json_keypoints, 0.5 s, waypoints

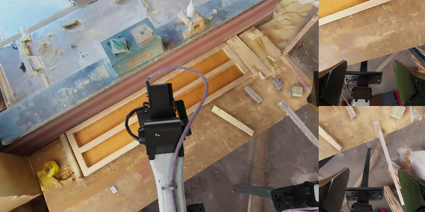R 294 -285 266, 46 -1 -89, -2 -100 0, 83. L 279 208 262, 37 0 -93, 5 -100 2, 81. Camera 135 205 899, 34 1 -94, -18 -98 -8
{"right": {"points": [238.6, -284.1, 372.2, 294.6, -234.1, 265.5, 292.6, -336.7, 265.7]}, "left": {"points": [234.8, 208.4, 373.4, 281.5, 158.0, 262.8, 276.6, 258.6, 260.8]}}

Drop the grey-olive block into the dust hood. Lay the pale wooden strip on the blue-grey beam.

{"right": {"points": [274.0, -309.5, 285.6, 351.0, -277.5, 186.9, 332.3, -371.1, 188.2]}, "left": {"points": [265.7, 88.4, 295.2, 319.0, 57.5, 182.5, 285.5, 143.0, 180.6]}}
